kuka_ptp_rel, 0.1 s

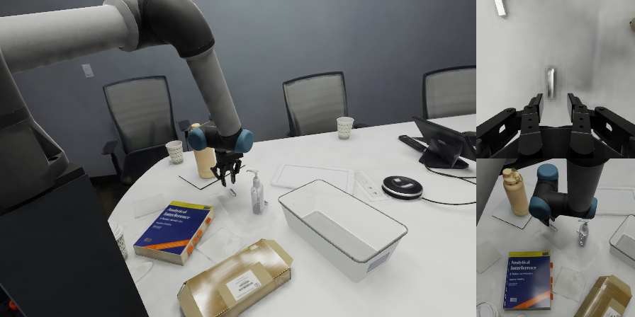R joints -179 -4 74 -159 -90 120, 657 141 60, -1 0 -100, -87 49 0, 32. Camera -77 -452 645, 72 52 -46, 54 -84 -11

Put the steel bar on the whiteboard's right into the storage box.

PTP_REL {A1 -0.09, A2 0.43, A3 -0.32, A4 -0.14, A5 -0.06, A6 -0.08}
